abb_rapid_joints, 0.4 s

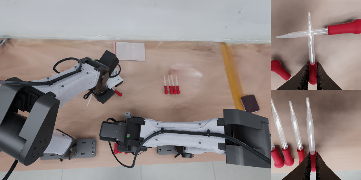R joints 81 83 41 -49 -10 84, 2 -16 23, -17 0 -99, -5 -100 1, 9. L joints -29 91 47 -45 1 17, 210 100 14, -1 -1 -100, -73 -68 1, 13. Camera -5 29 717, 32 -9 -94, -4 -100 9
T_ROB_R: MoveAbsJ [81.3,83.2,40.7,-49.2,-9.8,83.8], vmax, fine, tool0;
T_ROB_R: g_MoveTo 9.1;
T_ROB_L: MoveAbsJ [-29.3,91.2,46.7,-45.2,0.5,17.5], vmax, fine, tool0;
T_ROB_L: g_MoveTo 13.0;

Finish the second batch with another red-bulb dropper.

T_ROB_R: MoveAbsJ [81.5,83.8,40.6,-48.4,-10.1,84.2], vmax, fine, tool0;
T_ROB_R: g_MoveTo 24.1;
T_ROB_L: MoveAbsJ [-28.7,88.5,49.1,-49.9,0.3,18.1], vmax, fine, tool0;
T_ROB_L: g_MoveTo 1.5;
